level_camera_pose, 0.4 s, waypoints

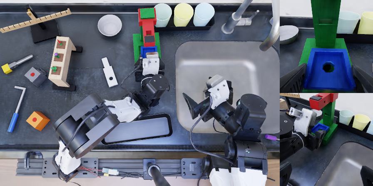R 179 682 185, -46 48 74, 85 0 53, 94. L 35 805 337, 0 29 96, 100 -1 1, 62. Camera 885, 0 97 24, 100 0 0
R545671296454548574585500553094 L509701334500529596600499501062

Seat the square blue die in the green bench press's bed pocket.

L508702336495526596600499506021
